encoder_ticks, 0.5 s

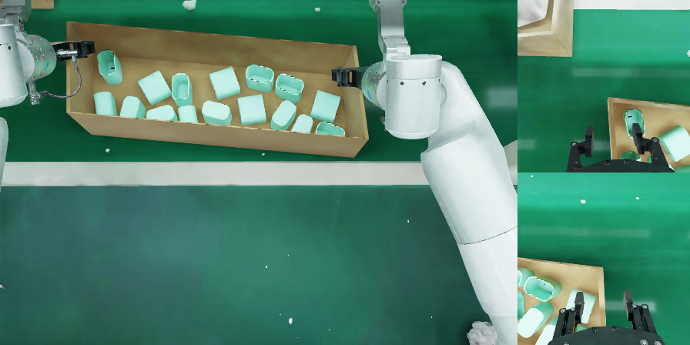R joints 49 21 -41 -68 84 60 -49, 623 -181 117, 50 3 -87, 5 -100 0, 49. L joints -56 21 34 -47 -58 61 22, 672 286 124, 51 3 -86, 5 -100 0, 48. Camera 300 -7 856, 21 -1 -98, -2 -100 1
2607,2283,1586,1278,3008,2734,1492,49,1405,2285,2434,1518,1385,2744,2300,48

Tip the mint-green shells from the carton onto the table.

2643,2301,1500,1315,3031,2676,1539,30,1373,2285,2511,1582,1355,2695,2265,29
